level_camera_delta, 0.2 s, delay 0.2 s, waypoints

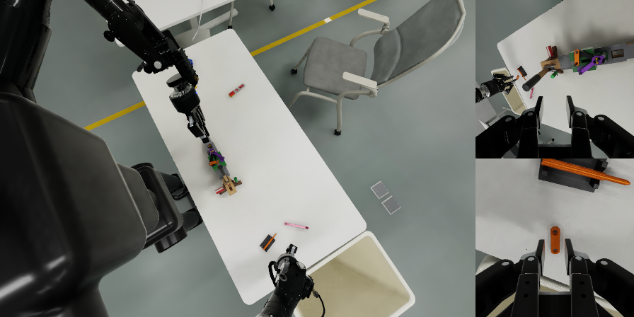R 182 805 -208, 16 98 -8, 48 -1 88, 25. L -108 596 219, 31 79 -53, -9 58 81, 34. Camera 846, 0 97 23, 100 0 0

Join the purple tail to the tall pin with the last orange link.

R499501502500500500501 L510440500476478512501
